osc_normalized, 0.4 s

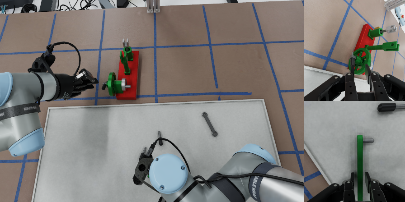R 208 -41 30, -4 -7 -100, 90 -44 0, 26. L 542 215 138, 47 -45 -76, 31 -73 62, 26. Camera 176 -4 792, 41 2 -91, -2 -100 -4

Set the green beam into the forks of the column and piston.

[0.000, 0.000, -0.002, 0.000, 0.000, 0.000, 1.00, 0.000, 0.000, 0.000, 0.000, 0.000, 0.000, 0.42]
